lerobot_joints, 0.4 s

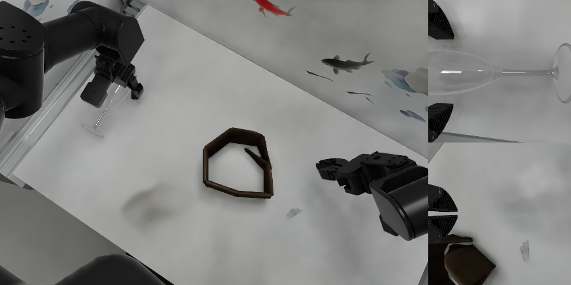R joints -71 -43 97 -88 121 -41 -20, 458 -132 138, 9 42 -90, -89 44 11, 4. L joints -59 40 -91 -37 -82 -55 -16, 389 482 27, -6 20 -98, -11 97 21, 88. Camera 171 10 963, 23 14 -96, 53 -85 0
{"right_j1.pos": -71.2, "right_j2.pos": -43.0, "right_j3.pos": 97.0, "right_j4.pos": -87.9, "right_j5.pos": 121.0, "right_j6.pos": -40.8, "right_j7.pos": -20.5, "right_grip.pos": 4, "left_j1.pos": -59.3, "left_j2.pos": 40.0, "left_j3.pos": -91.3, "left_j4.pos": -36.6, "left_j5.pos": -82.3, "left_j6.pos": -55.4, "left_j7.pos": -15.9, "left_grip.pos": 84}

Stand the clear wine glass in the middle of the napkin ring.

{"right_j1.pos": -71.2, "right_j2.pos": -43.0, "right_j3.pos": 97.0, "right_j4.pos": -87.9, "right_j5.pos": 121.0, "right_j6.pos": -40.8, "right_j7.pos": -20.5, "right_grip.pos": 3, "left_j1.pos": -59.3, "left_j2.pos": 39.3, "left_j3.pos": -91.7, "left_j4.pos": -35.3, "left_j5.pos": -82.8, "left_j6.pos": -55.2, "left_j7.pos": -14.9, "left_grip.pos": 84}
